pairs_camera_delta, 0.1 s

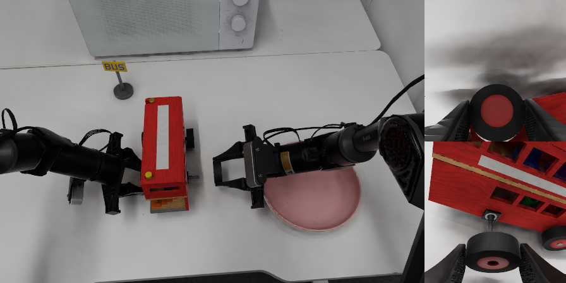R 19 61 708, -86 19 47, -7 -96 26, 45. L -146 81 722, 62 31 72, -8 -89 45, 45. Camera 693, 0 -53 -85

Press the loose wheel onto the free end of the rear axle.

R: position x=-10 y=+1 z=+8 rotation rx=+0.4 ry=-2.1 rz=+0.2 grip=-11 | L: position x=+0 y=+0 z=+0 rotation rx=+0.0 ry=-0.1 rz=+0.0 grip=-10
